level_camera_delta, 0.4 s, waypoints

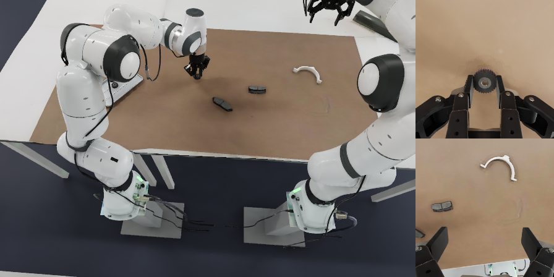R 448 619 815, 2 100 -5, 98 -3 -21, 88. L -44 934 833, 0 100 -2, 82 1 57, 32. Camera 969, 1 89 45, 100 -1 0

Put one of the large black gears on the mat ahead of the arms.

L504508511502497500469
